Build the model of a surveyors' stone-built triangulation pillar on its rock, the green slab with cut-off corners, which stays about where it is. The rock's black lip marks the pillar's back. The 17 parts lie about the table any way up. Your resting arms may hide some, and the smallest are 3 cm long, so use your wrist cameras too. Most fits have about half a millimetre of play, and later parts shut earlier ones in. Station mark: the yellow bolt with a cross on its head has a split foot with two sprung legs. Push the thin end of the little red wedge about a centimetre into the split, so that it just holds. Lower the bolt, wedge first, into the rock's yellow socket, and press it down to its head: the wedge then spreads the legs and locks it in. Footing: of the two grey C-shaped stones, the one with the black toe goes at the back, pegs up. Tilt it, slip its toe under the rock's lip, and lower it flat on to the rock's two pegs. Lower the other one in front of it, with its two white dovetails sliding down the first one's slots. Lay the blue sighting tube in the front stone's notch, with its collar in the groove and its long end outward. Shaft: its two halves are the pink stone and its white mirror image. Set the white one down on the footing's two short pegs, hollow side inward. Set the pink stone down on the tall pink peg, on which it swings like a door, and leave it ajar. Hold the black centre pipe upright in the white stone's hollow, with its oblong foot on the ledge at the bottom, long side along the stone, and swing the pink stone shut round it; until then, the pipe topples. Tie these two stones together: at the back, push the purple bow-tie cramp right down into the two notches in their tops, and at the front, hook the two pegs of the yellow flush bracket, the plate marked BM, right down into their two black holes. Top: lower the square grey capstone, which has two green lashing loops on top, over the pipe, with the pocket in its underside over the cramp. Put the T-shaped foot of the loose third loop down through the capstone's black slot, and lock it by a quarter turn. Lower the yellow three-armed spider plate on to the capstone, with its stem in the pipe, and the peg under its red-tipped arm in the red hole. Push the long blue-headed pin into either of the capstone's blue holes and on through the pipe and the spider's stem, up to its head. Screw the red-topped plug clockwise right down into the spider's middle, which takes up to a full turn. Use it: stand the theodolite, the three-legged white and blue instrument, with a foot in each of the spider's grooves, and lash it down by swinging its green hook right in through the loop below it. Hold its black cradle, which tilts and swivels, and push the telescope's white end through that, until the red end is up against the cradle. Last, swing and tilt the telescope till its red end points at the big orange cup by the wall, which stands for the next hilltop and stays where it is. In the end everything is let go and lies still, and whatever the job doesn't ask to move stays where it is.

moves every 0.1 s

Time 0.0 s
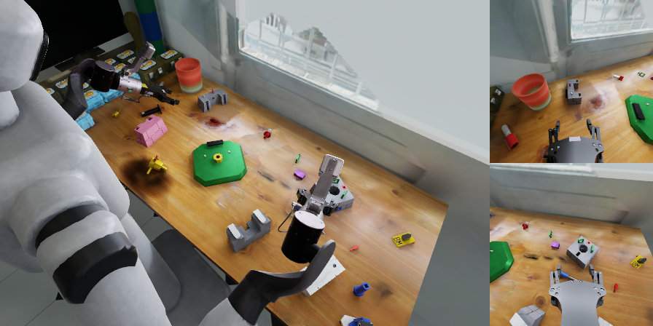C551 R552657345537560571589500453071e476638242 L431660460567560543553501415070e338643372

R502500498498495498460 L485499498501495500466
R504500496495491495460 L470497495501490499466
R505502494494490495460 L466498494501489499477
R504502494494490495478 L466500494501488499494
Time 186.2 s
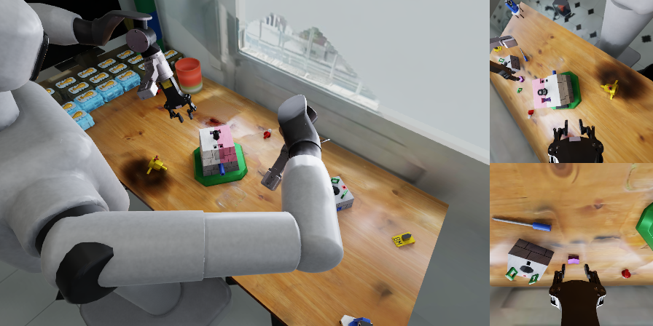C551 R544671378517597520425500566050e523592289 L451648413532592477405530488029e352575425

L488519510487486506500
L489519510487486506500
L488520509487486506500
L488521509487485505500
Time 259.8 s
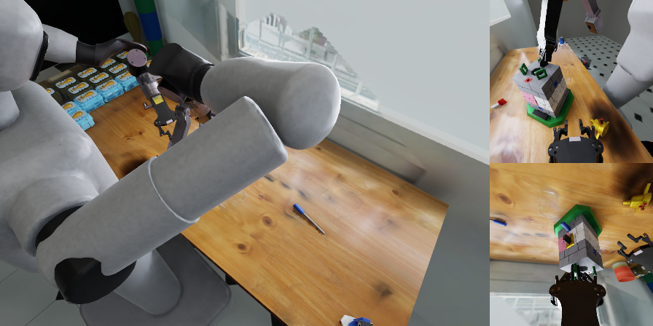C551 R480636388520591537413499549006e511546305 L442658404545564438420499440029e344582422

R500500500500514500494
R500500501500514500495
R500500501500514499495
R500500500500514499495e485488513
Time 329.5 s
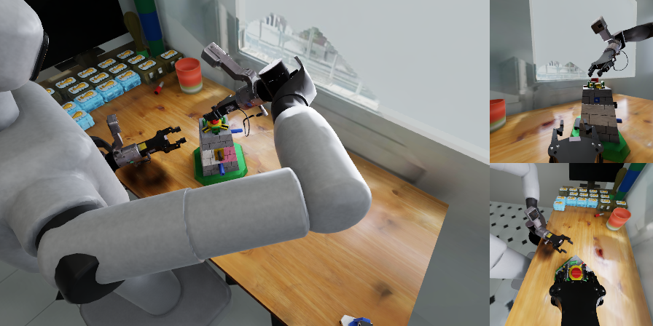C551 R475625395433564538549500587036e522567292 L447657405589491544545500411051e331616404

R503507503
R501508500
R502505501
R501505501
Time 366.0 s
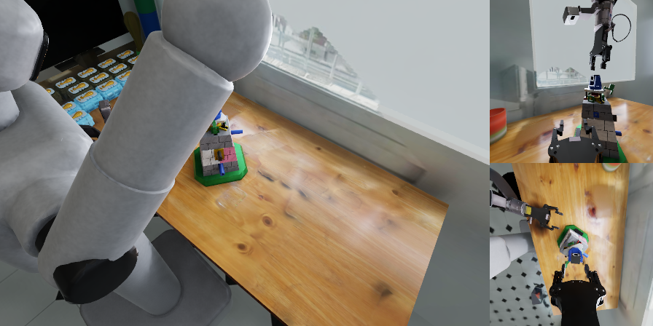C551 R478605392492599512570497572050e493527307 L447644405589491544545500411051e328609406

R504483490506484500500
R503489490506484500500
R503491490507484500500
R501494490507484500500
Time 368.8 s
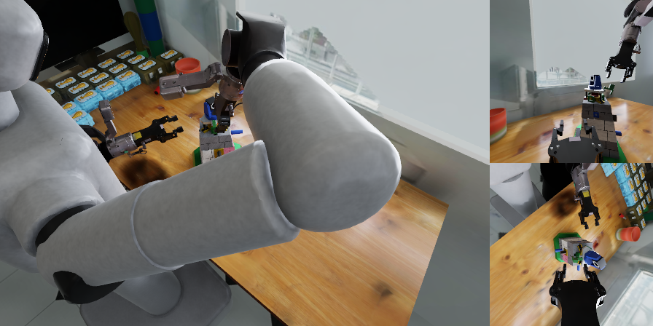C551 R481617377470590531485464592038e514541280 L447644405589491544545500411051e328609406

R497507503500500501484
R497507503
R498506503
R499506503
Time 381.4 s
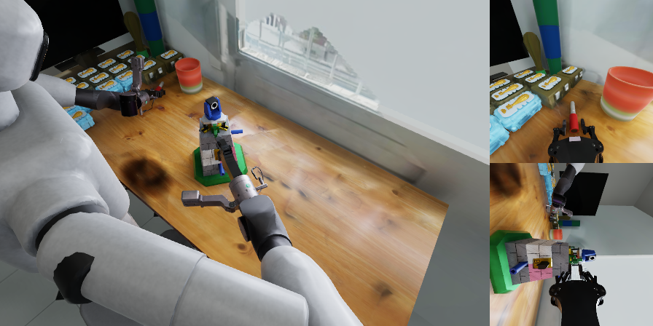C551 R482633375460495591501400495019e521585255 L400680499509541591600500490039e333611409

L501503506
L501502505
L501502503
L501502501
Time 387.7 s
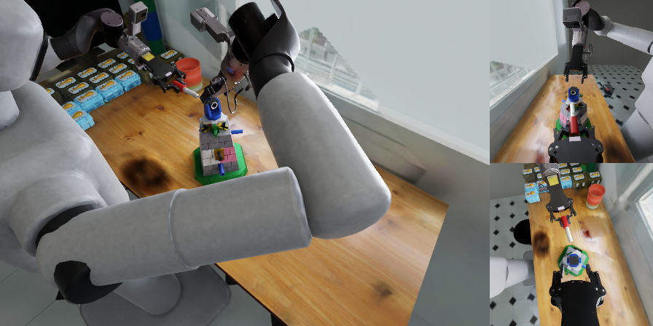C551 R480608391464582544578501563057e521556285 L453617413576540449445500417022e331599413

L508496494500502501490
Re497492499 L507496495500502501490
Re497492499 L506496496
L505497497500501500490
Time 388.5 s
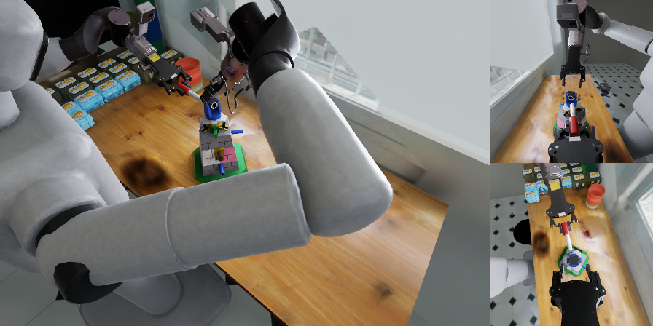C551 R480608391464582544578501563057e520554285 L458616409573541446441500420022e337602415

L500498502
L500499502
L500499502
L500498502
L500498502
L500499502
L500499502
L500499502
L500499502
L500499502
L500499502
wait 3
R499503501
R498506502500499500500
R497508501
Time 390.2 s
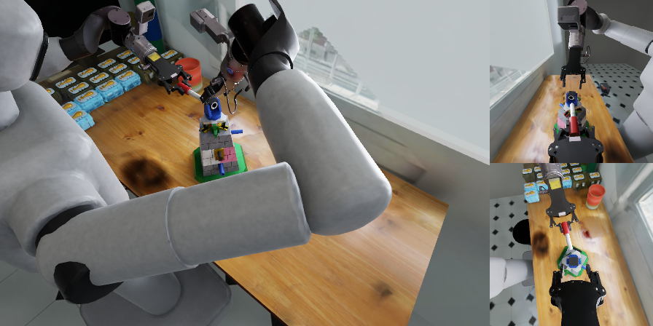C551 R480609392464582544577500563057e520555285 L458616410573541446441500419022e337602415

R497508500500499500500
R497507501
R498505500
R498505501
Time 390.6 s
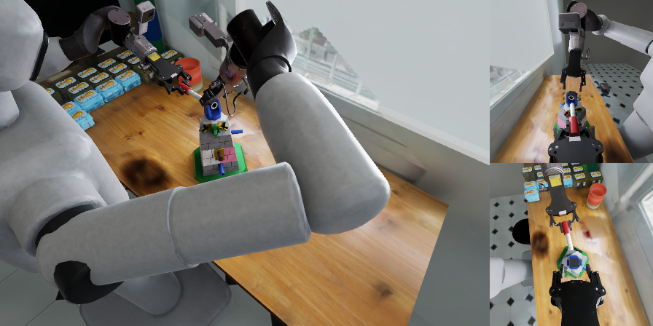C551 R479611393464582544577500564057e520555286 L458616410573541446441500419022e337602415

R497506502
R497505501
R497505501
R497506502
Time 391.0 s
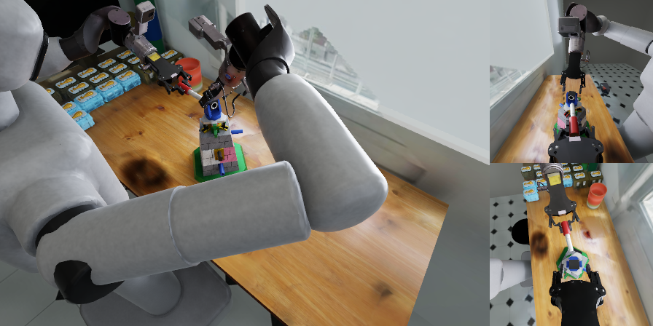C551 R479612394464582544577500564057e520556287 L458616410573541446441500419022e337602415

R497506502
R497506502
R497506502
R498505501
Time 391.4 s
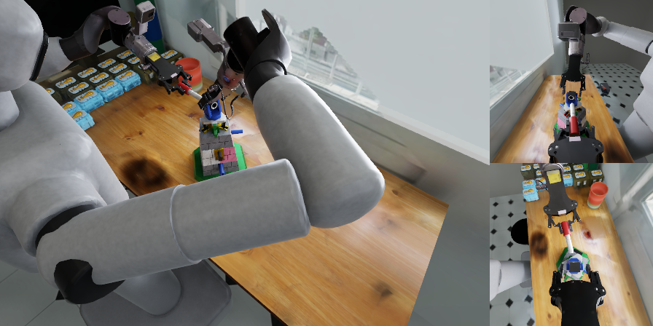C551 R478614394464582544577500564057e520557288 L458616410573541446441500419022e337602415

R498505502
R497506503
R497505502
R499502500
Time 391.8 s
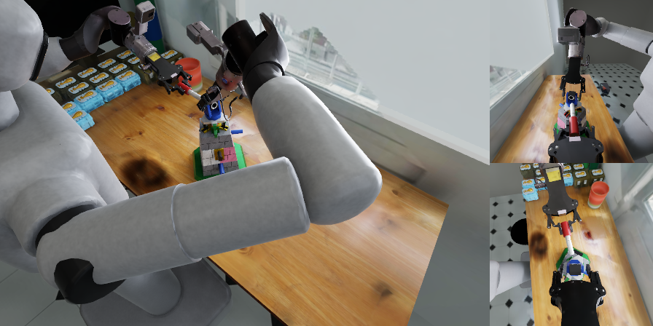C551 R477616395464582544577500564057e521557289 L458616410573541446441500419022e337602415

hold
hold
hold
R500501500500499500460
R500501500500499500460
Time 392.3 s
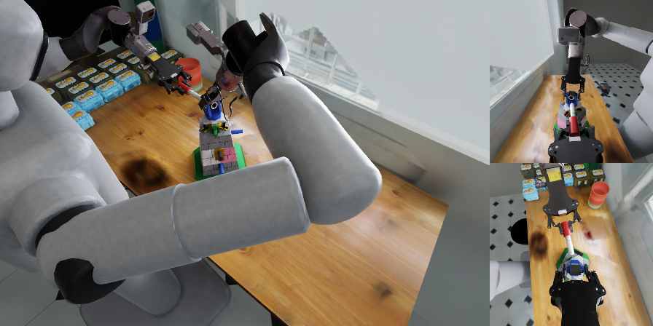C551 R477616395463582544576500564044e521557289 L458616410573541446441500419022e337602415

R500500500500500500460
R500500500500500500460
R500500500500500500460
R500500500500500500460
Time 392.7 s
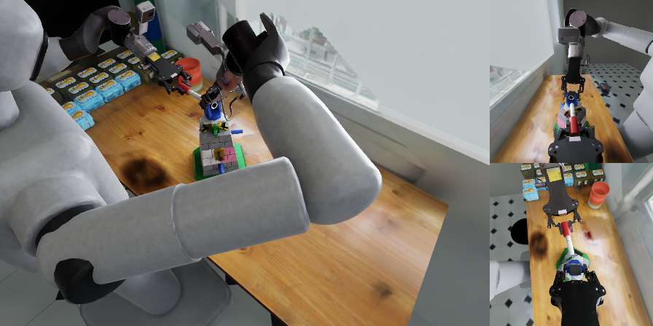C551 R477616395463582544576500565042e520557290 L458616410573541446441500419022e337602415

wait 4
R500500500500493500490
R500500500500485500490
R500501500499482500490
R501501500499483500490
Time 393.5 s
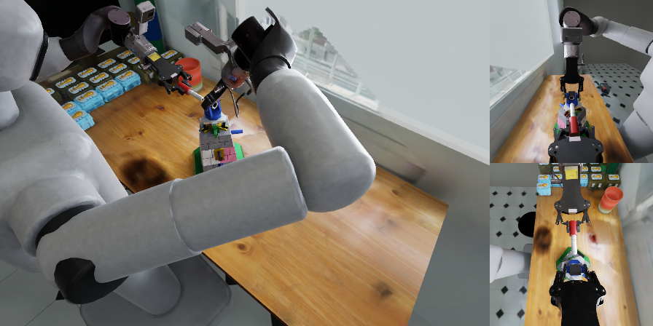C551 R476616395455582535561499579042e519556293 L458616410573541446441500419022e337602415

R501501500500491500490
hold
hold
hold
L502500497499499499490
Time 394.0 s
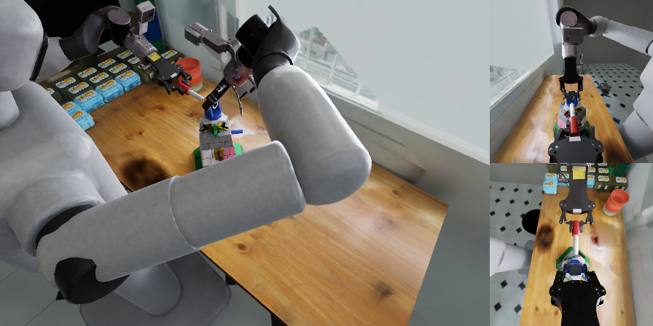C551 R476616395453582533557500582042e519556294 L458616410574541446441500419022e337602415

L504500495498499498490
L504500494
L505500494499500498490
L505499493498499497490
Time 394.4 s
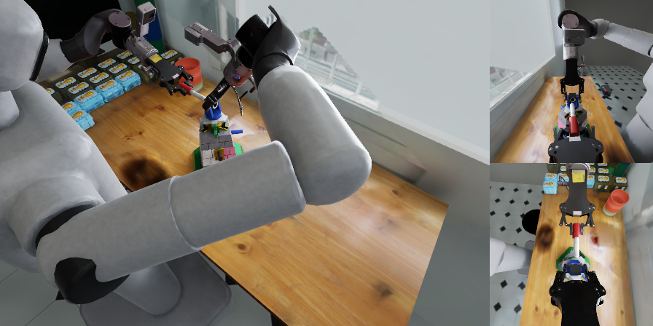C551 R476616395453582533557499582042e519556294 L460615408575538447442499418022e337603415

L504500492498499497490
L502501495
L500500497
hold
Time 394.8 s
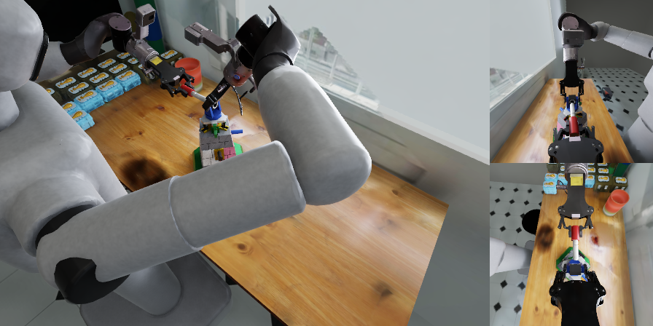C551 R476616395453582533557499582042e519556294 L460615407576536447443499418022e336604415

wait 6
L502500499
L503500499
L503499497
L503500497
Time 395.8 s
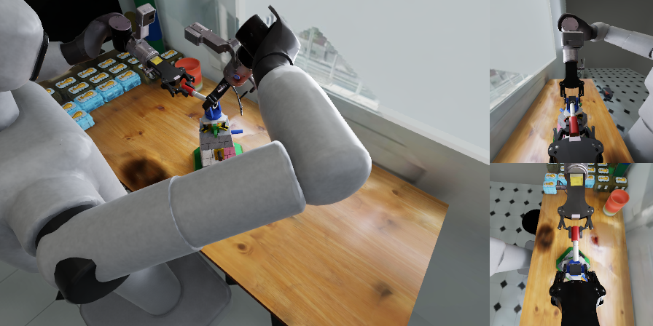C551 R476616395453582533557499582042e519556294 L461615407577536447443500418022e337604415

L504500496
L504501496
L504501496
L504501496
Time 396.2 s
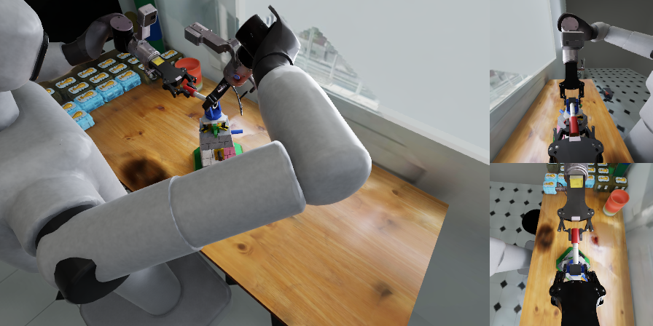C551 R476616395453582533557499582042e519556294 L462615406577536447443500418022e338605415

L504501496
L505501496
L504501497
L503500497
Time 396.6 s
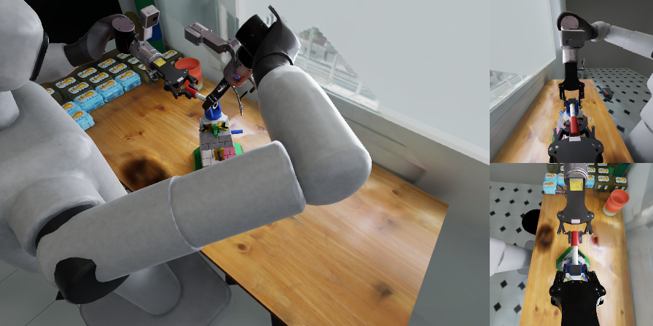C551 R476616395453582533557499582042e519556294 L464615404577536447443500418022e339605415

L503500498
L503500498
L502500498
L502500499
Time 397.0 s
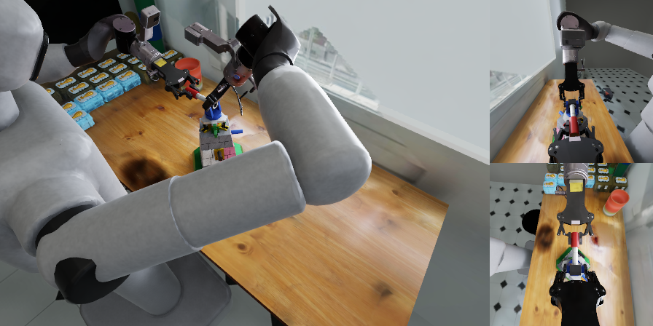C551 R476616395453582533557499582042e519556294 L464615404577536447443500418022e339606415

L502500499
hold
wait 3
L503500498
L505500497
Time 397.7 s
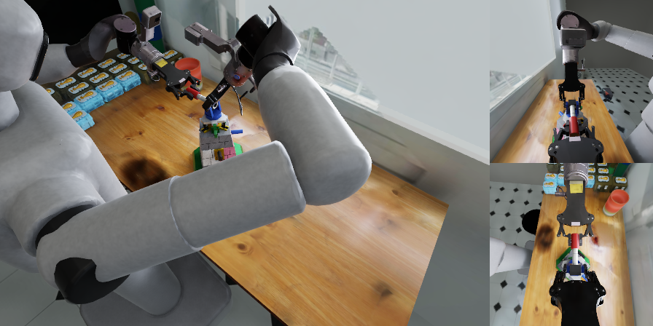C551 R477616395453582533557499582042e519556294 L465615403576536447443500418022e340606416

L504500497
L504500497
L505500496
L504499497
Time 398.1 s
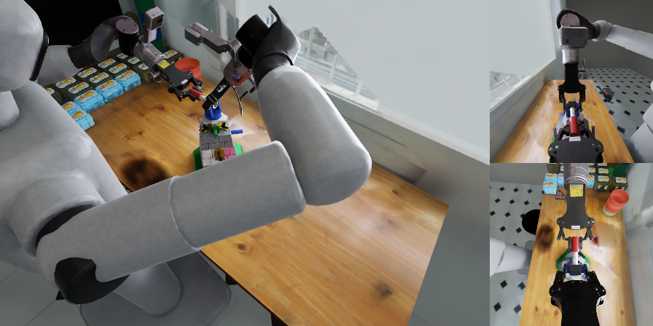C551 R477616395453582533557499582042e519556294 L467615402576536447443499418022e341607416

L504499497
L505499496
L504499497
L504499497
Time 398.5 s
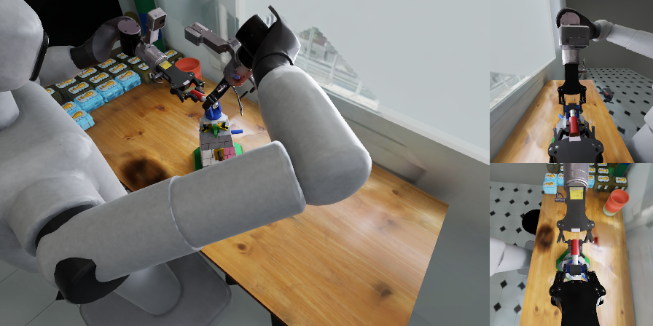C551 R477616395453582533557499582042e519556294 L468615401576536447443499418022e343608416

L505500496
L504499497
L504499497
L505499496
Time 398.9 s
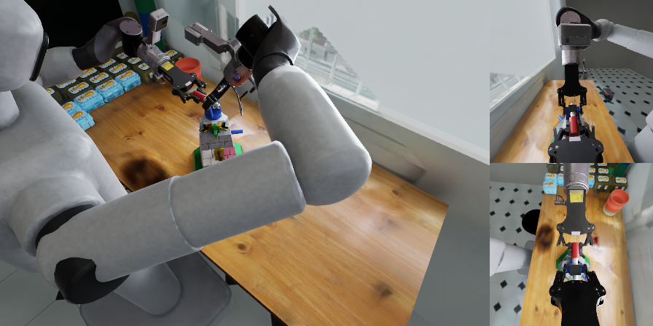C551 R477616395453582533557499582042e519556294 L470616400576536447443499418022e344609416

L504499497
L504499497
L505499496
L504499497
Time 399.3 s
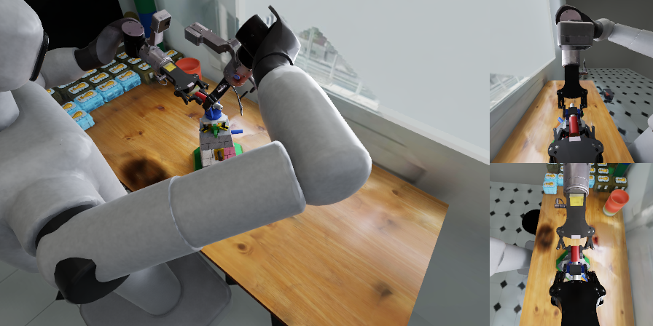C551 R477616395453582533557499582042e519556294 L472616399576536447443499418022e346609417

L503499498
L503499497
L503499497
L503499497
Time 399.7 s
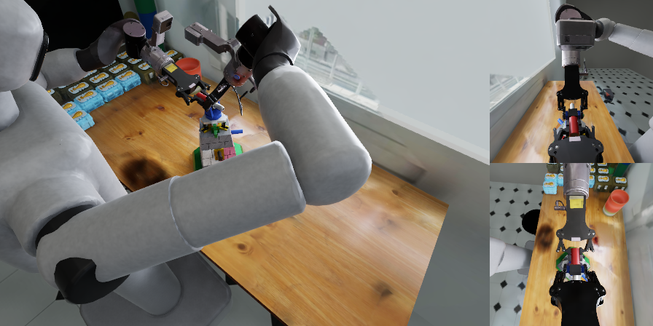C551 R477616395453582533557499582042e519556294 L473616398576536447443499418022e347610417

L504499497
L504499497
L503499497
L502499497
